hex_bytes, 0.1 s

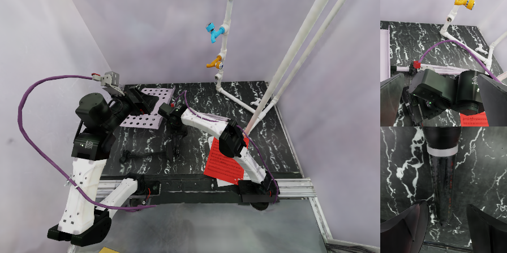R -94 773 394, -14 97 22, 99 11 11, 58. L -176 433 383, 41 11 91, 85 -41 -33, 86. Camera 853, -2 86 51, 100 2 0

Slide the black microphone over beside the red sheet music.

7F67FC880800800800531800800800800800800000
